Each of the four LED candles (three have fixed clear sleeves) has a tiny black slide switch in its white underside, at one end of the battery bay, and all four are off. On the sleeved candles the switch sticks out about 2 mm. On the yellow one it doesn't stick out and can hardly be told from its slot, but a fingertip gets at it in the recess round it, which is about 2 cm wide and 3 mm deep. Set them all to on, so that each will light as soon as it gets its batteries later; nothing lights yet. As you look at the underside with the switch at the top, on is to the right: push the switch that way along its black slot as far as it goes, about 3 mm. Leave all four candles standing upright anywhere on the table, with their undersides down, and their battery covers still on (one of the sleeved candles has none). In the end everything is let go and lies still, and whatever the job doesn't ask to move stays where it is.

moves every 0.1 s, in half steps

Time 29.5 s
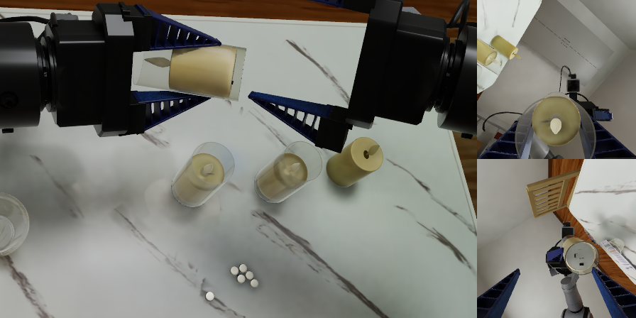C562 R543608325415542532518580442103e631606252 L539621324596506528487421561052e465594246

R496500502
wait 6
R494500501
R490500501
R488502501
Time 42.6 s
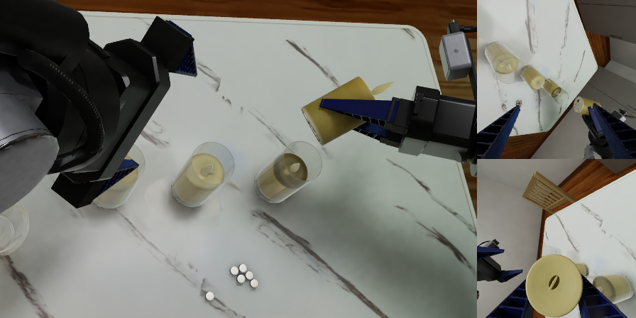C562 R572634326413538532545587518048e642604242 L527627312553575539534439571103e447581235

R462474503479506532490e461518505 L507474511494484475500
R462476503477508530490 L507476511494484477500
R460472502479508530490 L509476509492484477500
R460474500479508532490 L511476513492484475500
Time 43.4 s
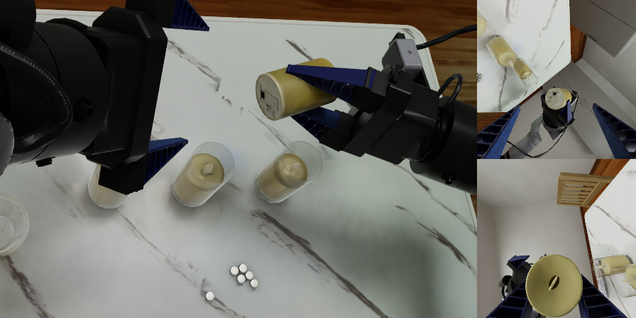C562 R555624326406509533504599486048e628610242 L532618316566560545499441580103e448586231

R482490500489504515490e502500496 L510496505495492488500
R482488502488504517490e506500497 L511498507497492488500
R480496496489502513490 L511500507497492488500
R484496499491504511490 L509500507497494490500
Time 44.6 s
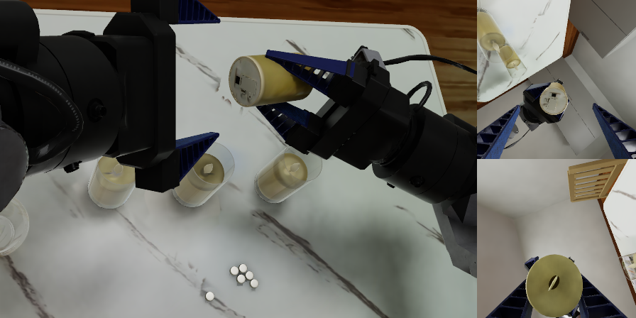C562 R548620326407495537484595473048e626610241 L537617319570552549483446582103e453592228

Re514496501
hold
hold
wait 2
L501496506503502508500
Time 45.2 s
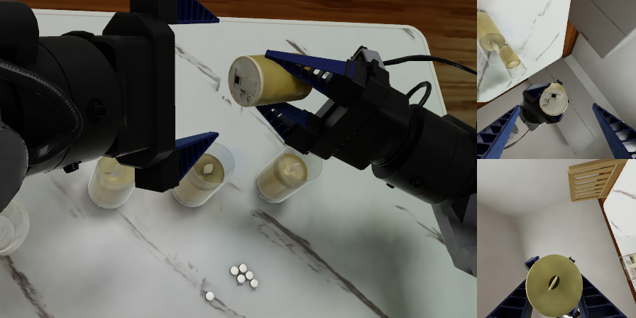C562 R548621326407495537484595473048e628610241 L537617319569553549483446582103e453592229

L501492514505504516500
L508484521506510527500
L510482525507512533500
L514480527509512535500
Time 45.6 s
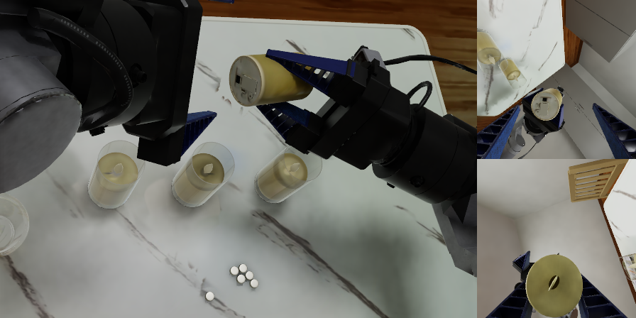C562 R548620326407495537484595473048e628610241 L537615324561563548498440580103e454588239

L512488525507510533500
L511490517506506521500
L511494511503504512500
L513500509501504512500
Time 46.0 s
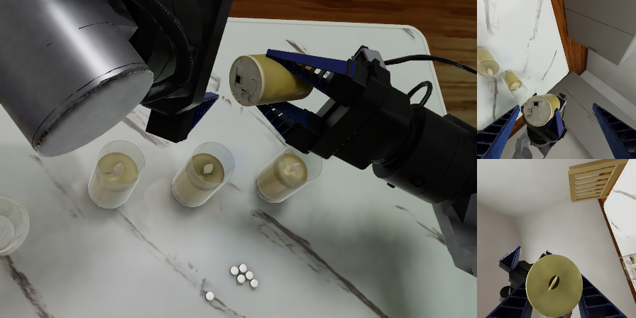C562 R548620326407495537484595473048e628610241 L539613327553570548510438578103e456584249

L513498511503504510500
L511498509501504508500
L506500505499502506500
L508500505
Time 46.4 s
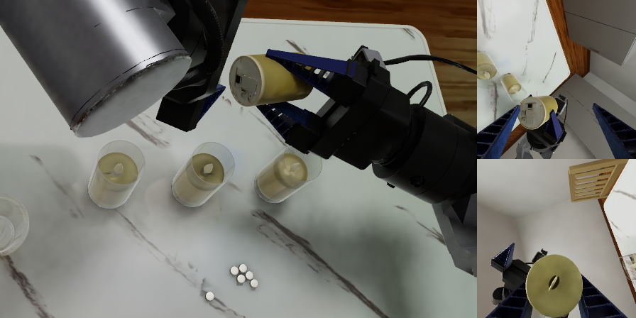C562 R548620326407495537484595473048e628610241 L541613329550572548514438577103e458583253

L510504503
L512504503
L508502503
L504502502
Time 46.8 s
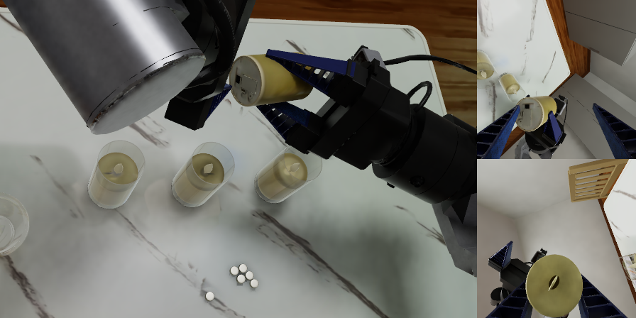C562 R548620326407495537484595473048e628610241 L543613330550572548514438577103e460583254

hold
hold
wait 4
L504500500
L510500503
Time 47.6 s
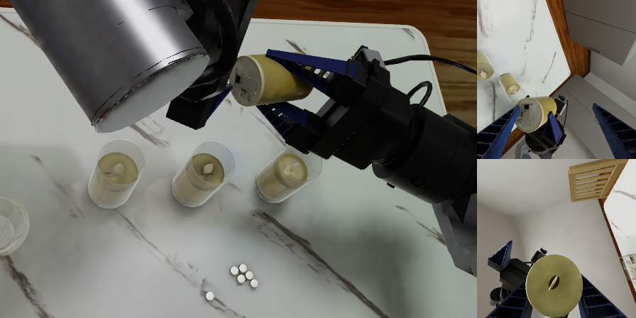C562 R548620326407495537484595473048e628610241 L544614330550572548515438577103e460583255

L510500503
L508502503
L510502503
L508500501
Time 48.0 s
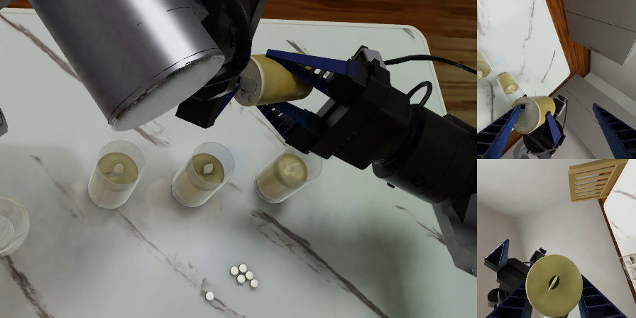C562 R548620326407495537484595473048e628610241 L545614331550572548515438577103e462583256

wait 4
L504500500
L504500500
hold
L500500500
hold
L498500500
L496498500
L494498499
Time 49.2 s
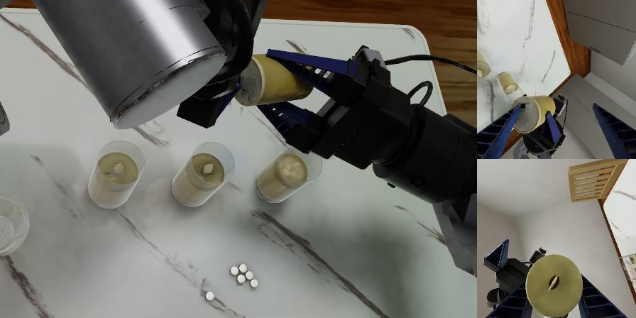C562 R548621326407495537484595473048e628610241 L546614331550572548515439578103e462583256

L496498502
L496500502
L496500502
L496500504
L498502504
L498502504
hold
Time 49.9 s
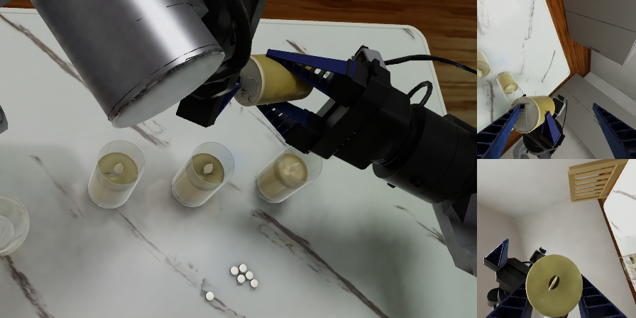C562 R548620326407495537484595473048e628610241 L545614331550572548515439578103e462583256

hold
hold
L500502502
L502502502
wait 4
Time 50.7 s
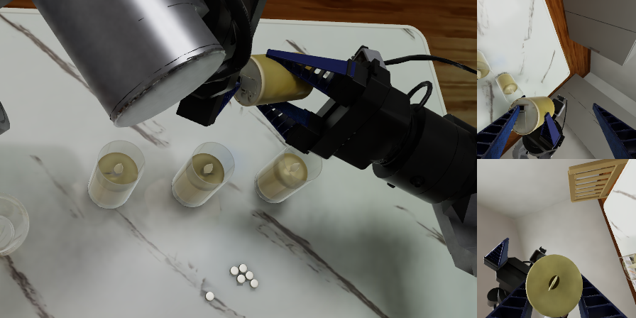C562 R548620326407495537484595473048e628610241 L545614331550572548515438577103e462583256

L500500500500500500481
L500500498500500500481
L500498500500500500489
R498502496
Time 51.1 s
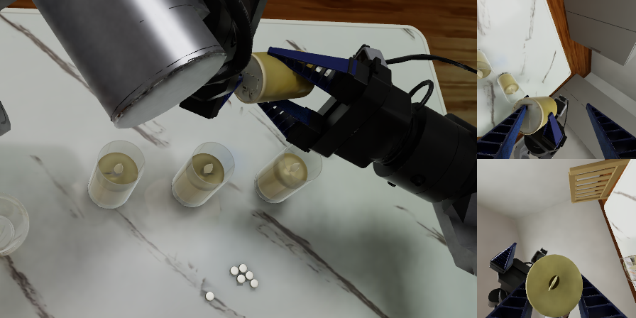C562 R548620326407495537484595473048e628610242 L545615331550573547515439578085e462583256

R498502496
R498502496
R498502496
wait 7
R508506499 L490496495500500500518
R518508502 L479496488500500500518
R533516509503502492490 L474512476500498500510
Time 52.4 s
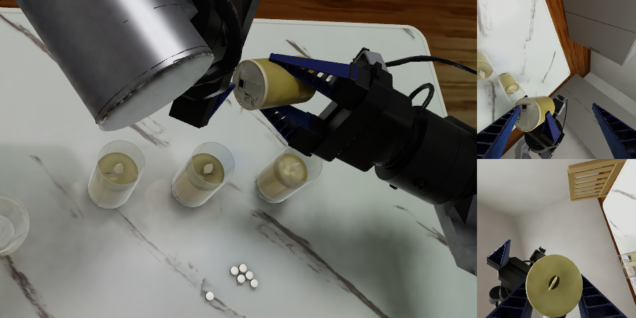C562 R550622326407495536485595473048e629609242 L543614330550572548515438577102e460583254

R543516512508502483490 L479530464
R545518508514500473490e548484504 L490542459501506508500
R544518506517498469490 L495546461506510519500
R540520504517498467490 L503548462508514527500
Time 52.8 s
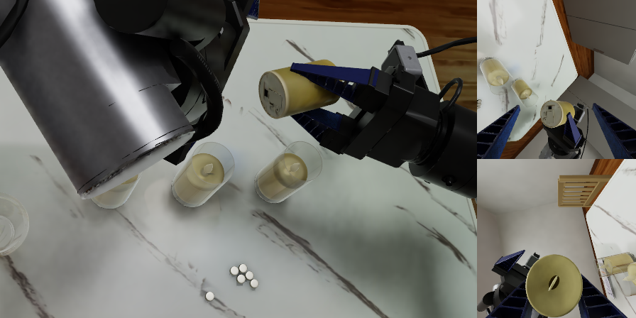C562 R558626326407510535504598483048e638606243 L541621323546574549523437574102e458585249

R540518506517500467490 L504548460509518531500
R542518506519500468490 L507546463511520533500
R542518504519498468490 L509546465509520533500
R540520504517498467490 L511546465509520533500
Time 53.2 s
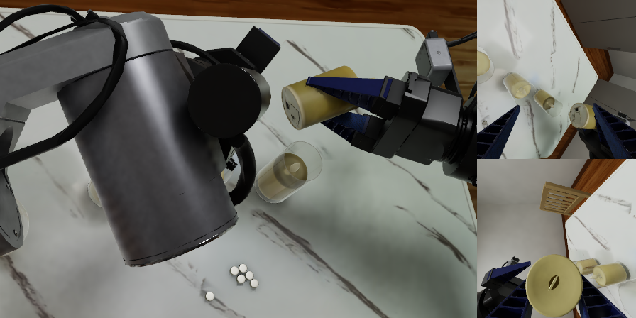C562 R566630327411528536528596496048e646602242 L542630317534580550547440564102e460587251

R540518506517498467490 L509546467511518533500e530522507
R538520503519498468490 L511548465511518533500e534524505
R538520503519498468490 L511550463509518533500
R538520501517498467490 L509548467509520535500
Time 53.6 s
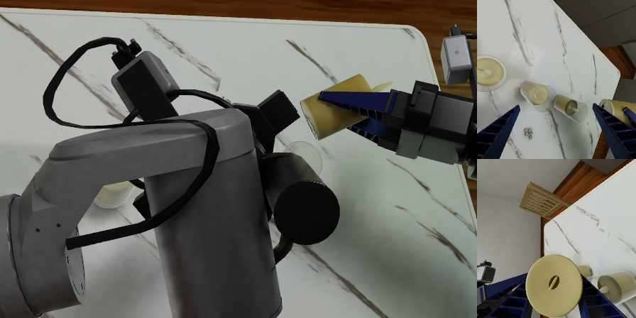C562 R574635327419544538551586509048e652598241 L544639311521582554568448552102e467590253

R538520503519498468490 L511546469509520533500
R536522503519498468490e515490487 L509550469509518533500
R536522503519498468490e513492487 L509552469511518535500
R536520503519498468490 L509550471511520535500
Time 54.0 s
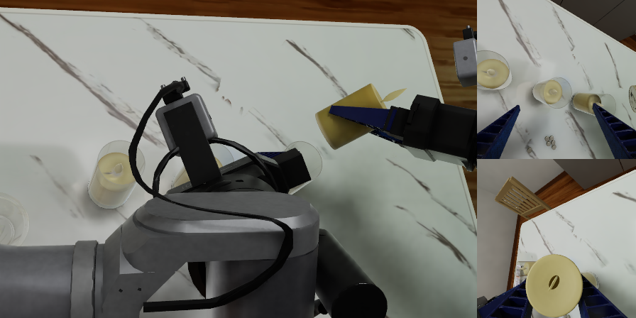C562 R582640328431557544570569521048e656596239 L546649306509580559585463538102e475594256

R534522503517498467490 L508550473509520535500
R532524503517498469490 L506550476511518535500
R532524503519498470490 L506552476511518535500e549526492
R532526501519498468490 L504554480511518535500e549526490
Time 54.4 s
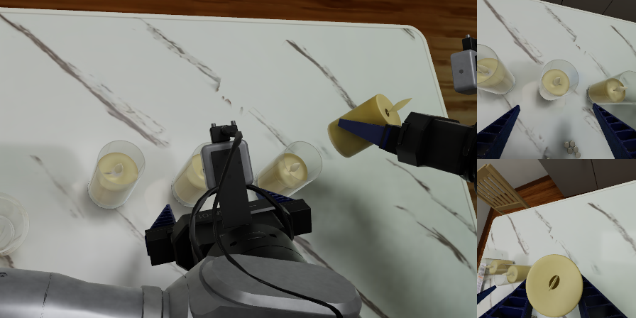C562 R589646328445567551584546529048e657595237 L549658302498575566596482523102e485597256

R528526501519498468490 L504558482509516535500
R524528500517498469490 L498546496507514529500
R522530498517496469490 L495534508508512523500
R522532500517496469490 L493518507505506514500
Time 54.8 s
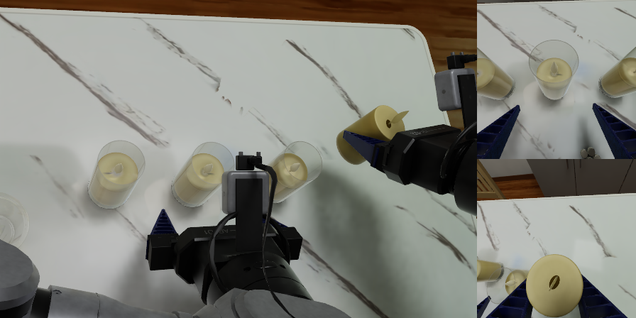C562 R595653329461571559591520536048e656597233 L549666301492571570599499513102e492600256

R520534500517498469490 L498506500
R516536497514498475490
R512538497510498481490
R512542499505500490490 Le497508490
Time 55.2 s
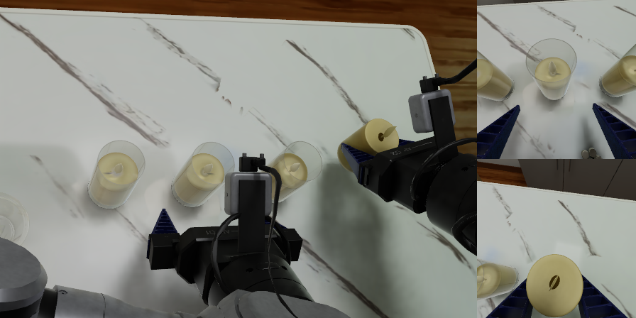C562 R599660329472571565592501538048e652600230 L549666302491570571599500512102e492600256

R508540499e485510487 Le497508490
R508526501 L498504498
R506520503
R506520505
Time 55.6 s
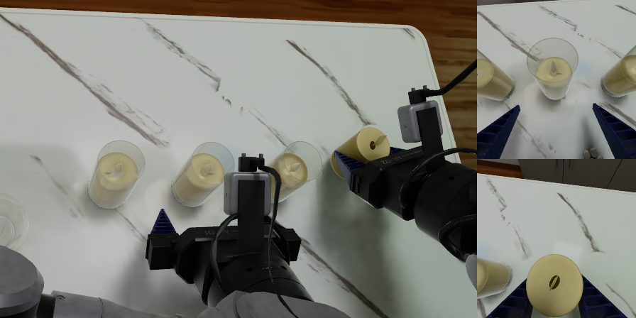C562 R600666328473571565592501538048e650602228 L549666301491570570599501513102e492600255

R506520503
R504516502
R502510502
R500508502
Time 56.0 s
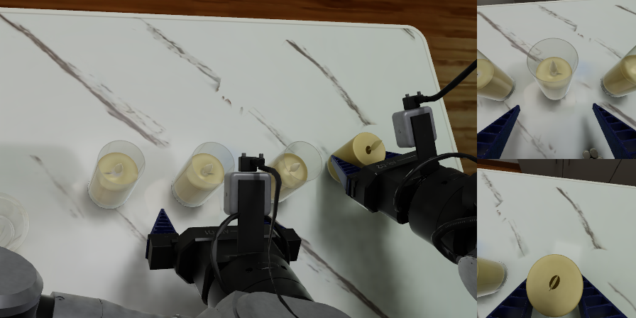C562 R600669328473571565592501538048e649602228 L549666301491570570599501513102e492601255

R500508504
R502510504
R502510504
R502508502 Le497508490
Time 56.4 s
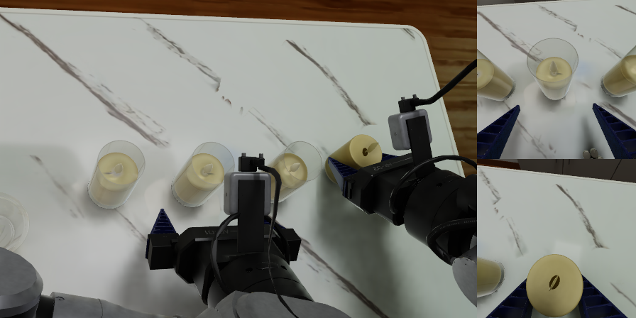C562 R600671328473571565592501538048e648602228 L549666302491570571599501512102e492601255

R500504502 Le497508490
hold
hold
R502498504
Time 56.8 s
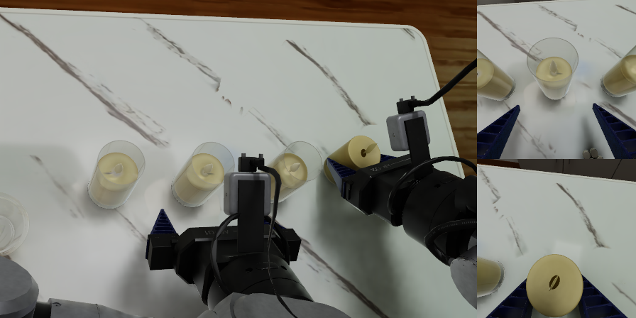C562 R600672328473571565592501538048e648603228 L549667301491570570599501513102e492601254

R502498504
hold
hold
hold
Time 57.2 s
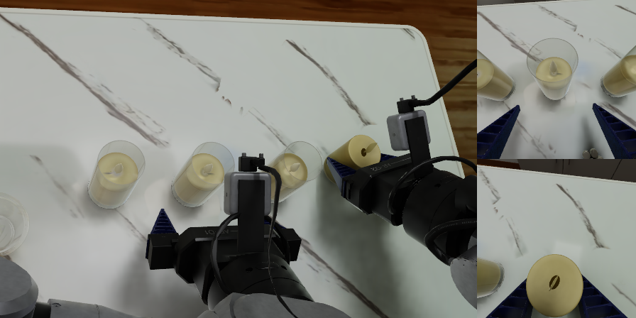C562 R600671328473571565592501538048e648603228 L549666301491570570599501513102e492601254

hold
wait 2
R500500500500500500540 L497504508
R500500500500500500540 L494508518
R500500500500500500540 L489512529
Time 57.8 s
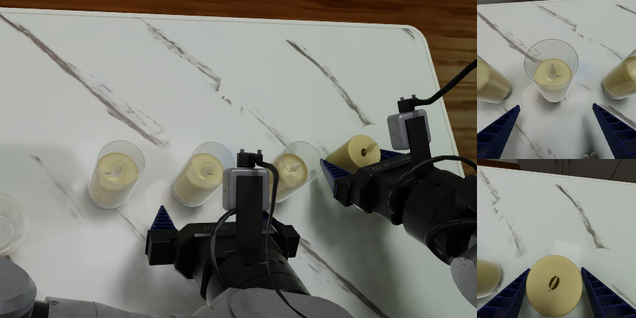C562 R600671328473571565592501538080e648603228 L549668303491571570599500512102e492601254

R500500500500500500531 L487514537
R500500500500500500516 L490508525
R503490494500500500507 L492506521
R505482490 L496508524
